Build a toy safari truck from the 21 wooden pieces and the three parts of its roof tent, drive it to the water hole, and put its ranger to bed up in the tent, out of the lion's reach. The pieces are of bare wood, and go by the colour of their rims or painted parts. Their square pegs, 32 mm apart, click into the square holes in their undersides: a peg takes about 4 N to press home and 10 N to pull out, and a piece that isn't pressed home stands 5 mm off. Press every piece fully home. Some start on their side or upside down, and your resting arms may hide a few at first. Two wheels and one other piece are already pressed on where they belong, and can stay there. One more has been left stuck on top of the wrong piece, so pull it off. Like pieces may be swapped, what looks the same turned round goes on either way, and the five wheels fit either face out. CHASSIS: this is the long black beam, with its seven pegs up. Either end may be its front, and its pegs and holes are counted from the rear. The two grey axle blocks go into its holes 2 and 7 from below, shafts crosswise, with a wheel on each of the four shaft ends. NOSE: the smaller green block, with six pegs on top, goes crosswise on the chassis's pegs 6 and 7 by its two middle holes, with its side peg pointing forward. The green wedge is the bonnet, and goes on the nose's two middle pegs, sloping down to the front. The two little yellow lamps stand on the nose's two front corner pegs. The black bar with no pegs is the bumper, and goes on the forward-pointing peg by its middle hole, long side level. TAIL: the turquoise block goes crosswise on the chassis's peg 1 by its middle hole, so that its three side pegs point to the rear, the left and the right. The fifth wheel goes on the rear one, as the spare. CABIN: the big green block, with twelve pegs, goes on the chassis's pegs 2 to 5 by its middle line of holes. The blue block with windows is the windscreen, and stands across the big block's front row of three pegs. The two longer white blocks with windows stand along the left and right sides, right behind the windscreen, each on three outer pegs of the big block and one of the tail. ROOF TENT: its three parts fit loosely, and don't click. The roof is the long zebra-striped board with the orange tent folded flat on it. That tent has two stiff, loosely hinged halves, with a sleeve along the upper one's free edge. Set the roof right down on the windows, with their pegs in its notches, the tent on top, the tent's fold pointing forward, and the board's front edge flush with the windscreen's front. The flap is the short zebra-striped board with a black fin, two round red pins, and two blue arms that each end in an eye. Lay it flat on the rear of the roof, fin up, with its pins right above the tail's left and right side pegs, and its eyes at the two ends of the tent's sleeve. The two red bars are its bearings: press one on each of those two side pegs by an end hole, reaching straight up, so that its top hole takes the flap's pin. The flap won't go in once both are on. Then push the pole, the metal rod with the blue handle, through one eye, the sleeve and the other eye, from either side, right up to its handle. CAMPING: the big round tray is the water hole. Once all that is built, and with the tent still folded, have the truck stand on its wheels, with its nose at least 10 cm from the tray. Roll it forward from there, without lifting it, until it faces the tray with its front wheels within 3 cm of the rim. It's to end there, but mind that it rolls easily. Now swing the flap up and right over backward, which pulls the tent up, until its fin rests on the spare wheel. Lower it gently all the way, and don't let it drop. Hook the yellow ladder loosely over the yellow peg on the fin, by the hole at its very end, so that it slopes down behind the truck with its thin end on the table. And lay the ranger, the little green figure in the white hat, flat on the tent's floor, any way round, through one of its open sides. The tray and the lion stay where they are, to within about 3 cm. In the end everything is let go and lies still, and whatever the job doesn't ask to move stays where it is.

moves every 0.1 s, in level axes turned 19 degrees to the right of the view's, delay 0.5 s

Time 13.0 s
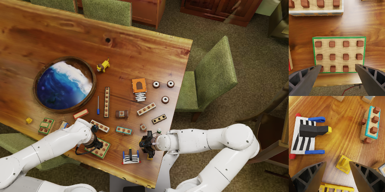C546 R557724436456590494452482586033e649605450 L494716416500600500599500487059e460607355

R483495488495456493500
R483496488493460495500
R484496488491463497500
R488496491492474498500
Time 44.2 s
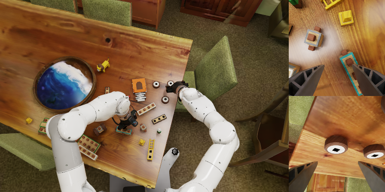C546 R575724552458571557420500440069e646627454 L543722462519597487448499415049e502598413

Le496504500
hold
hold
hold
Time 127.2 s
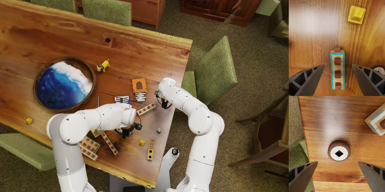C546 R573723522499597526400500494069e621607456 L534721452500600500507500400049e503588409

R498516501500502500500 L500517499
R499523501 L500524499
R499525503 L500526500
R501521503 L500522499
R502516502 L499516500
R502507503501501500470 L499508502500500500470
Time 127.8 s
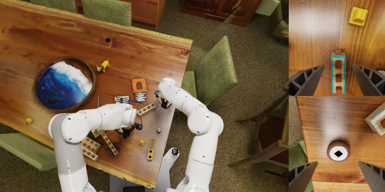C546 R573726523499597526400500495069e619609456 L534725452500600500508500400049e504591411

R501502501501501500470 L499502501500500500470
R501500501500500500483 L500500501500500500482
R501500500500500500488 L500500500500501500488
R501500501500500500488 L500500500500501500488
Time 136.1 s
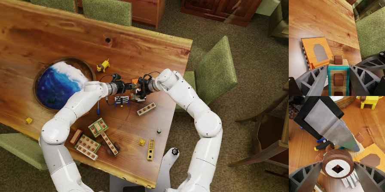C546 R525702509437578498508509599051e627621458 L519702518548563561579439500031e479620402

R497501496 L511492502
R497501496 L511492502
R497501496 L511492502
R497501496 L511492502
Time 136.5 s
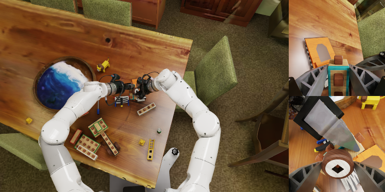C546 R524703509437578498508510599051e626621458 L518703518547564561580440501031e479620402

R498500498 L505496501501501499490
R500499500 L500500500500500500490
R503497501
R507495502
R506495502
R503497502 L498501500
R502499502 L497503499
R502499502 L497503499
R502498502 L497502500
R502498502 L497502500
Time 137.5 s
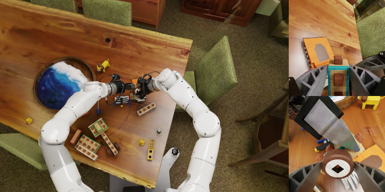C546 R525702509437577497508510599051e626621458 L519702518548563561579439500031e479620402

R502498502 L497502500
R501499502 L497502500
L496502499
L496503499
R500499500 L498502500
L500500500
R500500499500500500514
R500499500500500500507
R500500500
R500500502 L502500499
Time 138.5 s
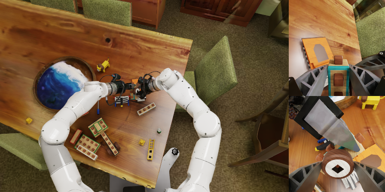C546 R525702509437578497507510599051e626621458 L520702518548563561579439500031e479620402

hold
hold
hold
R505494501
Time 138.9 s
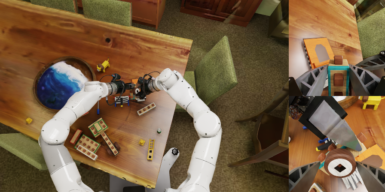C546 R525701509437577496507510599058e627621458 L519702518547564561580440501031e479620402

R510489501
R518483501504495496500 L501500490500502501490
R523483498507490492500 L501501481499503503490
R523500492513480484500 L500501461497505509490
R524521487518471477500 L501501444496507514490
R519536480516467475492 L503500433495510515490
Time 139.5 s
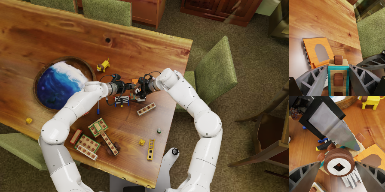C546 R527699510437577497508510599058e628618458 L520702518547564561580440501031e478619401

R520542480513466475492 L505501428494511516490
R519544481509468476495 L503500428493512516490
R518542483506470478500 L504500428492513516490
R515533488503479484500 L502501429492513516490
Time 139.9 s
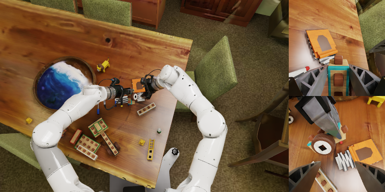C546 R537699507456590497480493598058e625612457 L519702503543571556587450497031e473613393

R512522492502487489500 L503501428492514516490
R507509499501494495500 L502502429490516516490
R502504499 L503503429489517516490
R502501501 L503507432489518516490
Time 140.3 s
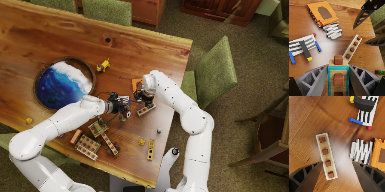C546 R545718498493600499432496573050e610610455 L520702470531587539595474484031e467601378

L505510431487519516490
L506516449487517514490e526472530
L507521468488515511490e534475544
L503519486493508506490
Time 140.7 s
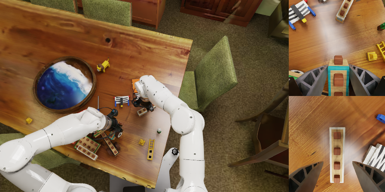C546 R547721497499600499426500567050e604612454 L521704440516597520593492464031e469593373

L502515498498502502490
L500508502e509496510
L499503501e507494505
L497500502
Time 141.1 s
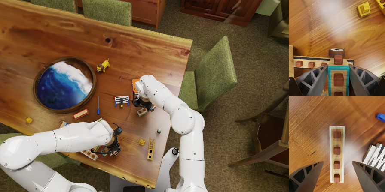C546 R547722497499600499426500567050e604613454 L524709422502600502584500445031e474587379

L498500501
L498500501
L498500501
L498500501
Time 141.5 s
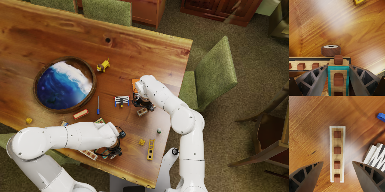C546 R547722497500600499426500567050e604613454 L525713421501600500583500444031e479585386

L498500501
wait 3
L507499503
L515499506
L518503506
L516507505501500499490
L510505502e511497509
L504502500e507495504
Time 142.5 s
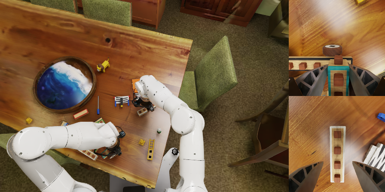C546 R547722496500600499426500567050e604613454 L525713422500600500583500444031e481584387

hold
hold
hold
hold
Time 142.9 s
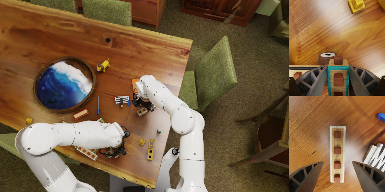C546 R547722496500600499426500567050e604613454 L531715424501600501583500444031e484584392

hold
L501501498
L502501498
L501502498
L500503499
L500503499
L500504500
